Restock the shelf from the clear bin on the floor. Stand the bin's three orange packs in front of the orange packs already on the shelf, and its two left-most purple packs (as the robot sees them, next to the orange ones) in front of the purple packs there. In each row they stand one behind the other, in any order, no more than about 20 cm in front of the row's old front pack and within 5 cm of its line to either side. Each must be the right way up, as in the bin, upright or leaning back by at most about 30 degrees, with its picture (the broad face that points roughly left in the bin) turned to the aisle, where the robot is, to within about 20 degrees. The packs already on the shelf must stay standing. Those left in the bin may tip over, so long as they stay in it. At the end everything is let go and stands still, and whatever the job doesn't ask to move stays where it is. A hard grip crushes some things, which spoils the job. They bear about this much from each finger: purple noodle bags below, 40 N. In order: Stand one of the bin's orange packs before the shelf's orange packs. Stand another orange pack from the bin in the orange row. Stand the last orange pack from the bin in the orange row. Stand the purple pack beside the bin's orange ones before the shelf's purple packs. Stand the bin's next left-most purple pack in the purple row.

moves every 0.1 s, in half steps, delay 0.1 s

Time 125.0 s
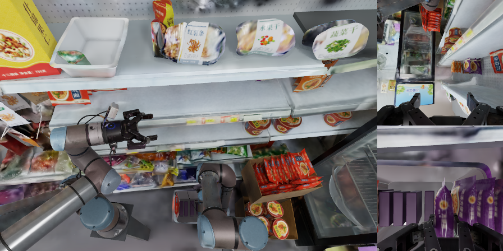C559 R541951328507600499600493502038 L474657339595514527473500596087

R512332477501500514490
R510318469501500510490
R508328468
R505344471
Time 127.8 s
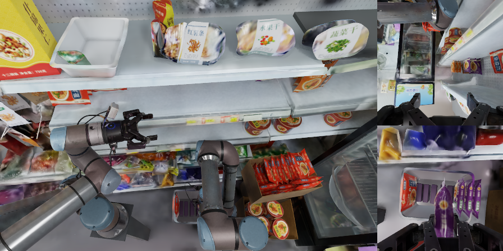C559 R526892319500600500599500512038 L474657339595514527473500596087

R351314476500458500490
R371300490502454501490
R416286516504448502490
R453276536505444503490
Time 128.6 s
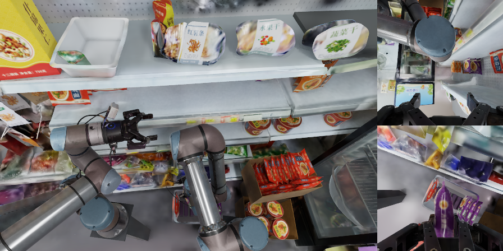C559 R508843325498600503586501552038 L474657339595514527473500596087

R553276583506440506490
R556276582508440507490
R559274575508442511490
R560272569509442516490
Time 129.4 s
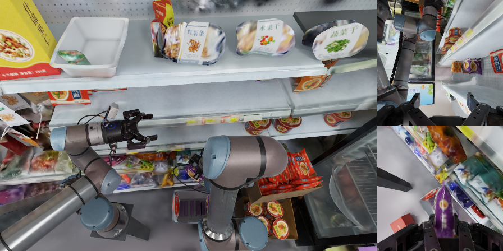C559 R522788343482598506551504586038 L474657339595514527473500596087

R568278514516452547490
R565280510516454550490
R564282507515456551490
R565282506515456551490
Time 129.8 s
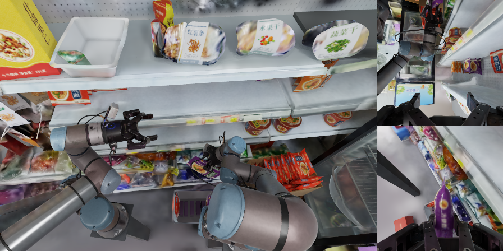C559 R530762345462592505531508595038 L474657339595514527473500596087

R566276504514456553490 L506506501
R568268505515456556490 L513512500
R568262505515456556490 L531528501500504496500
R568258505514456558490 L549544502500506491500
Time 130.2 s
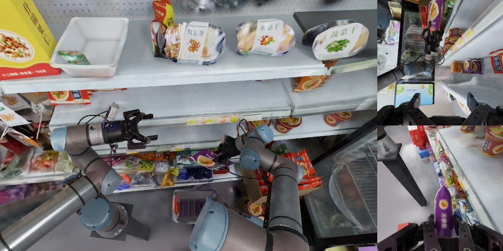C559 R538735346442582500511507599039 L475657340595513527473500596087

R562254504514460558490 L574566501502508488500
R557252504513462557490 L594582503501510485500
R539258503507472554490 L608596502502512483500
R527266501505480550490 L618604500503514481500
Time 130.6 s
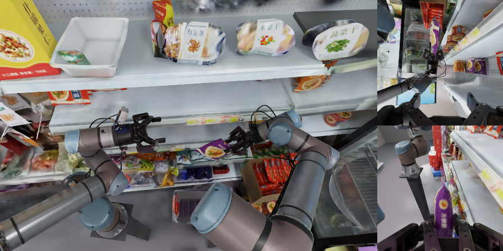C559 R545706346425566493493502600039 L484665340597508524476500597087

R513294500501486544490 L632610501504516480500
R507320499498490538490 L643614500504516480500
R503362499498494529490 L665600505503514481489
R502396501498496521490 L684586509504512484489
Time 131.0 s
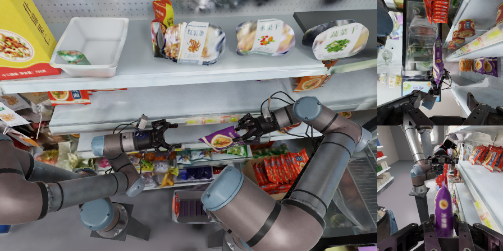C559 R547682346415552489487500599038 L501678341598500518482500598087

R502434501498498512490 L682556512502508488481
R502462501498500508490 L672534514502506492481
R500480500 L637518512500502496488
R500490500 L606508510501502498489
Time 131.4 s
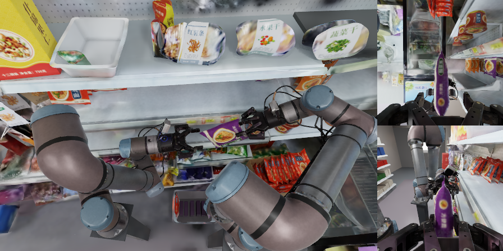C559 R547675346413547488486500599038 L522685343599495514486500599069

R502496501 L565504506500500500460
R504498502 L535502503500500500460
L515502501500500500460
L506500501500500500460
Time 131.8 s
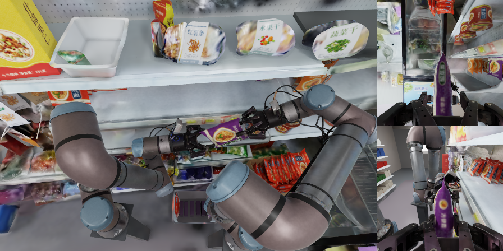C559 R547674346413547488486500599038 L529685343599495514486500599049

L502500501500500500460
L500500500500500500460
L500500500500500500461
L500500500500500500461
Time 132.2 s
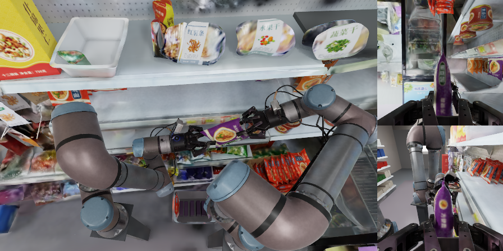C559 R548674346412547488486500599038 L529685344599495514486500599038

R500500500500498500523
R502498501500498500523
R500494500501500494523
R498490499502500488522
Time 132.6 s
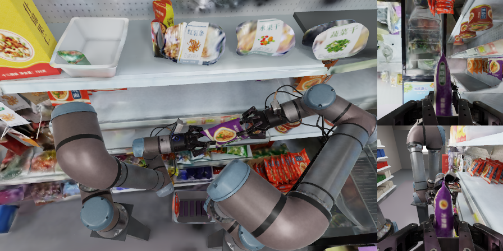C559 R548674346412547487486501599040 L529685344599495514486500599038

R492476498505500469521
R484464496507500454506
R476446494511498429500
R472430494515500408500
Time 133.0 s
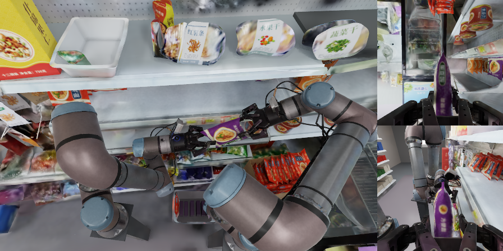C559 R547671346420558488486501599061 L529685344599495514486500599038

R455440491517500389500
R441452491521500377500
R429472489521502373500
R421488491524502372500
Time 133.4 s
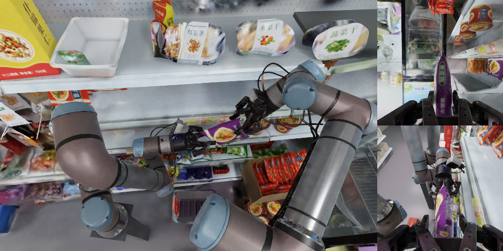C559 R541666345455589490484503599061 L529685344599495514486500599038

R422518492523502394500
R428544495521502416500
R445554497516502445489
R462556498511500467489
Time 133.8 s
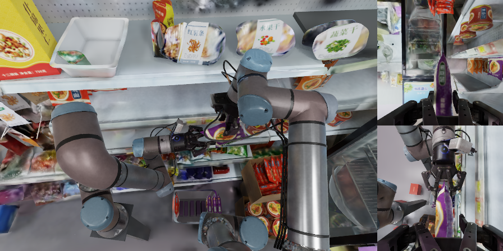C559 R532669344497600498486502599061 L529685344599495514486500599038

R479538498507500483460
R489520499502500492460
R495506497502500496460
R496500498501500498460
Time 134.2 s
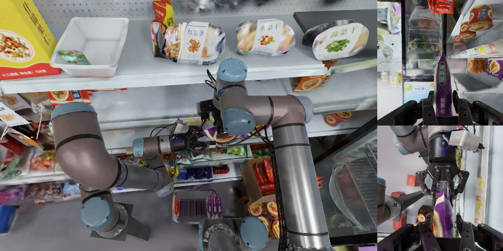C559 R530673344504600500486500599040 L529685344599495514486500599038

R498500499501500498460
R498500499500500500461
R498500499500500500462
R498500499500500500462
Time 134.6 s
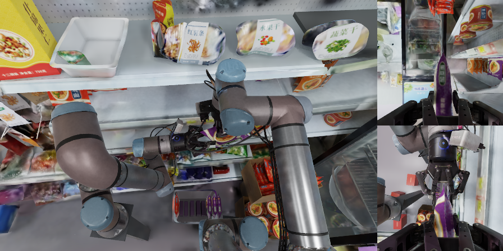C559 R530673344504600501486500599038 L529685344599495514486500599038

hold
R500500500 L501500498500500500540
L501500498500500500540
R511502501502498496490 L490500497500500500540
R521506502501498494490 L480502496500500500540
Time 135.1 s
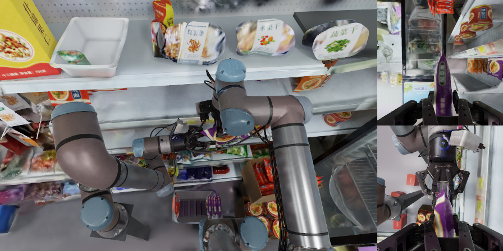C559 R530673344504600501486500599038 L529685343599495514486500599045

R550514509504496484490 L445504493500500500540
R576520511504496475490 L414504490500500500525
R617530520508494461490 L369492486499498502510
R650538526510492448490 L335480481499496506509
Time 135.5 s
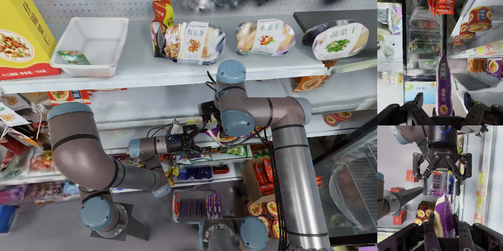C559 R536675345512599502485500599038 L522685342599495514486500599084

R679546540514488428490 L322452484497492510500
R696550549521484411490 L321428485496490516500
R695550560526482398490 L334412488495486518500
R689546566529480388490 L346402490496486520500
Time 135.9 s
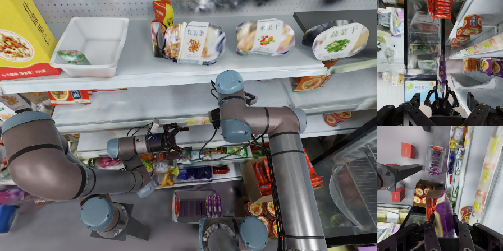C559 R558681351541591510479499598038 L502678341599499517483500599087

R666538567528480393490 L359400492496484520500
R649532565527482399490 L367400494496484520500
R633528570522488414490 L382406495497486519500
R623522576519492426490 L394414495496488516500
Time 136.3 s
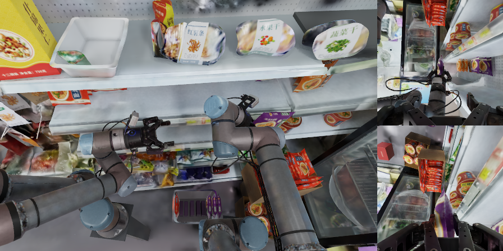C559 R578686360574563525470498595038 L485666340597508523477500597087

R621518604513500446490 L416432496498490512500
R624516633510504460490 L437448495497492510500
R617514661504508475490 L458466498499494506500
R611512685503510486490 L474480497
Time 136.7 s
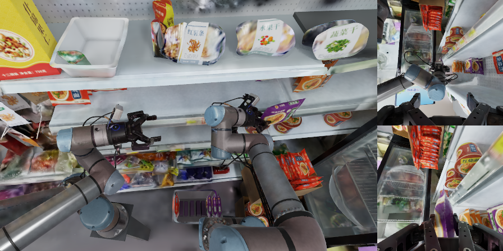C559 R593688374585544528469500595038 L476658340595513527473500596087

R590510692502510492490 L487490500
R569512692500508496490 L493496501
R544514688501506498490 L497498501
R525516682
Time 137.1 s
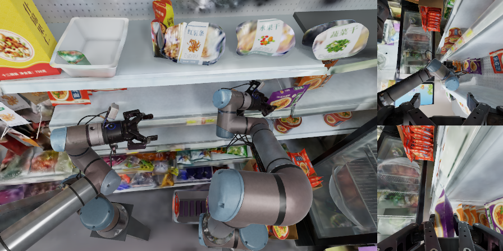C559 R603689397588541525472500596038 L474657339595514528472500596087

R509516677
R498518672
R493518655
R490518640
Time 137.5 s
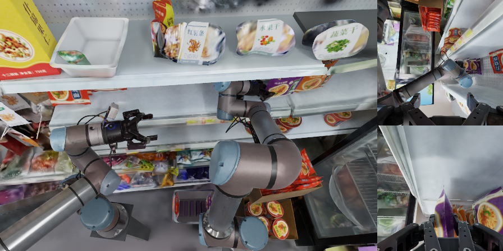C559 R604691418588541524473500596038 L474657339595514528472500596087

R492518621
R494516608
R496518584
R495518563
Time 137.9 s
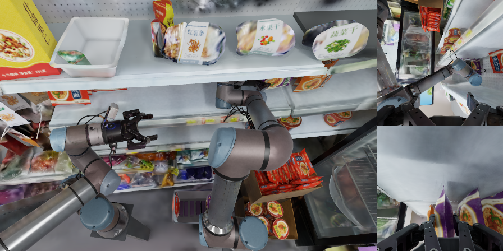C559 R604693433588541524473500596038 L474657340595514528472500596087

R496514541
R497510523
R498504512
R497502505
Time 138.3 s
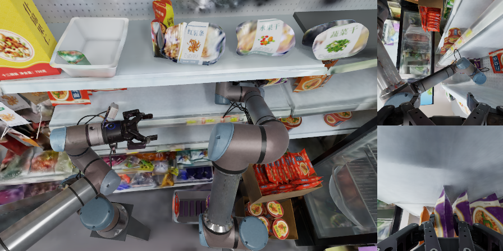C559 R603695437588541524473500596038 L474657339595514528472499596087

R498500504
hold
R497500501500500500514
R496500500500500500513
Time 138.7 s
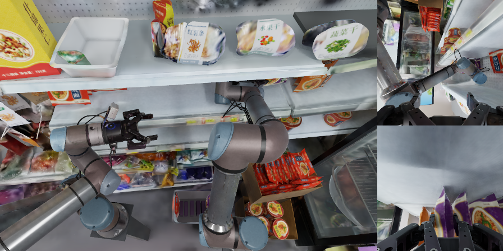C559 R603695438588541524473500596038 L474657340595514528472500596087

R494500499500500500513
R494500499500500500513
R487500495500500500513
R477498492
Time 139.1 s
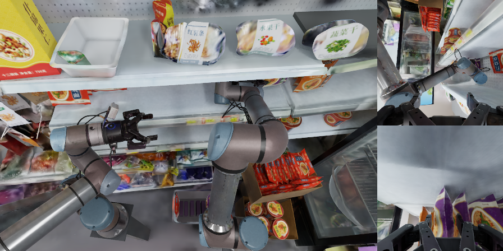C559 R602695438588541524473500596050 L474657339595514528472500596087

R451498485
R426496478
R404492464
R390492452
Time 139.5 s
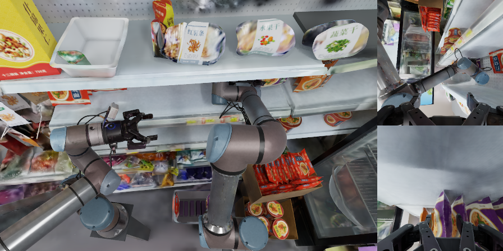C559 R596695436588541524473500596050 L474657339595514528472500596087

R392490419
R396488389
R412486348
R424484313
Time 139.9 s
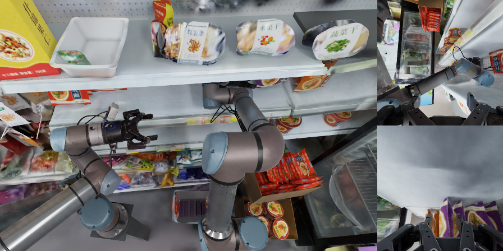C559 R583694426588541524473500596050 L474657339595514528472500596087

R444486288500500500514
R460488271500500500514
R474490270500500500527
R485492271500500500527
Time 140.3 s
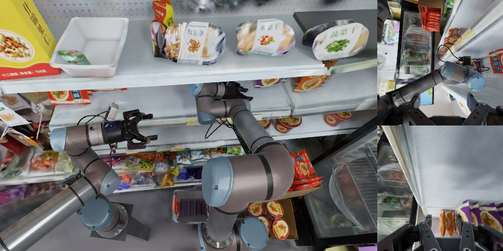C559 R576692401588541524473500596060 L474657339595514528472500596087

R490494295500500500524
R495496320500500500520
R497498362500500500514
R499498397500500500510
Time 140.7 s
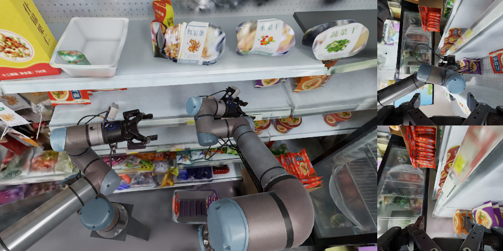C559 R575691378588541524473500596082 L474657339595514528472500596087

R499500434500500500505
R500500459
R501500478
R500500487
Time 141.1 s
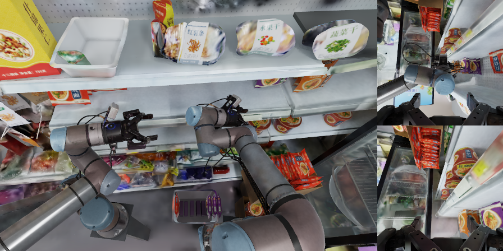C559 R575691370588541524473500596087 L474657339595514528472500596087

R501500494
R500500496
hold
hold
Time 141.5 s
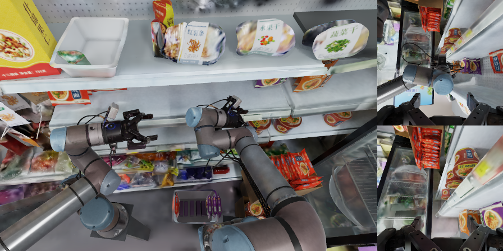C559 R575691369588541524473500596087 L474657339595514528472500596087

hold
hold
hold
hold
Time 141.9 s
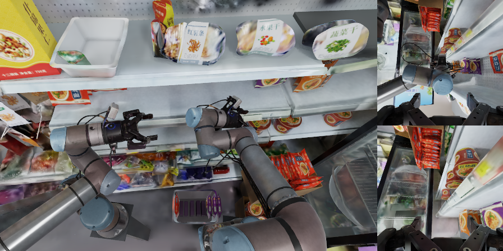C559 R575691369588541524473500596087 L474657339595514528472500596087

hold
hold
hold
hold
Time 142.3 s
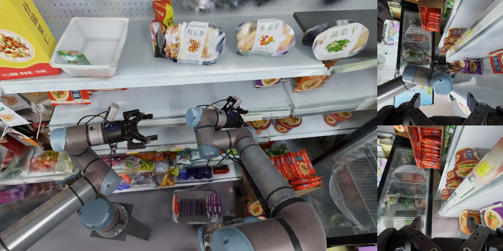C559 R575691369588541524473500596087 L474657339595514528472500596087

hold
hold
hold
hold
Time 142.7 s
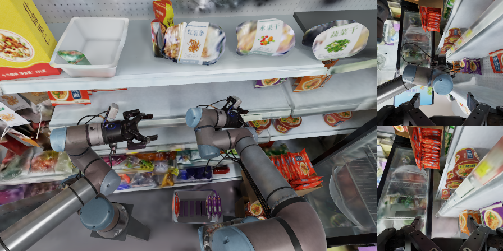C559 R575691369588541524473500596087 L474657339595514528472500596087

done
